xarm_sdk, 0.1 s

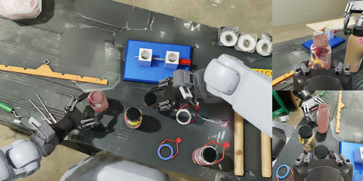R 369 -15 129, -17 56 -81, 96 29 0, 41. L 333 146 76, 77 -48 -42, -53 -85 0, 73. Camera 165 -23 1134, 21 6 -98, 26 -97 0
right.set_servo_cartesian([369.3, -14.9, 128.7, 179.7, -35.4, 107.1])
right.set_gripper_position(386)
left.set_servo_cartesian([332.8, 145.7, 76.5, -179.6, -65.5, -32.0])
left.set_gripper_position(693)

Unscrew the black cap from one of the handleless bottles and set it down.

right.set_servo_cartesian([357.6, -33.1, 104.7, 180.0, -35.3, 104.2])
right.set_gripper_position(0)
left.set_servo_cartesian([331.8, 145.2, 76.8, -179.7, -65.4, -31.5])
left.set_gripper_position(721)
